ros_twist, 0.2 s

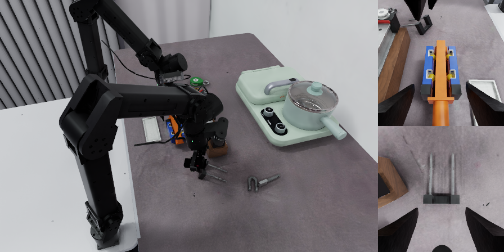R 294 -177 59, 16 -7 -98, -45 -89 -1, 62. L 257 32 66, 0 -81 -58, -100 0 0, 69. Camera 136 -619 687, 19 68 -71, 96 -27 -1

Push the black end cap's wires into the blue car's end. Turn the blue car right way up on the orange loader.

right_twist: {linear: {x: 0.000, y: 0.000, z: 0.000}, angular: {x: 0.00, y: -0.01, z: 0.00}}
right_gripper: {position: 0.061}
left_twist: {linear: {x: 0.000, y: -0.005, z: -0.005}, angular: {x: 0.00, y: 0.00, z: 0.00}}
left_gripper: {position: 0.070}
